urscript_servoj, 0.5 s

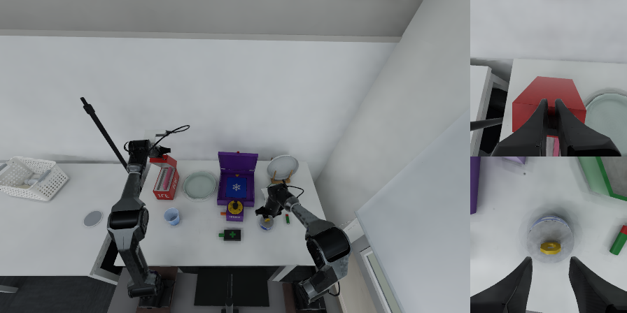R joints 23 97 -65 2 62 7, 282 -175 93, 0 0 -100, 24 -97 0, 36. L joints 6 111 -114 0 59 -1, 516 359 263, 61 11 -79, 13 -99 -4, 6. Camera -96 -5 934, 66 -1 -75, 1 -100 2
servoj([0.3990, 1.6897, -1.1334, 0.0283, 1.0751, 0.1171]) # right
rq_move(151) # right
servoj([0.1038, 1.9305, -1.9840, -0.0028, 1.0255, -0.0116]) # left
rq_move(237) # left

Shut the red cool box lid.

rq_move(148) # right
servoj([0.1454, 1.7663, -1.5191, -0.0041, 1.0432, 0.0013]) # left
rq_move(235) # left
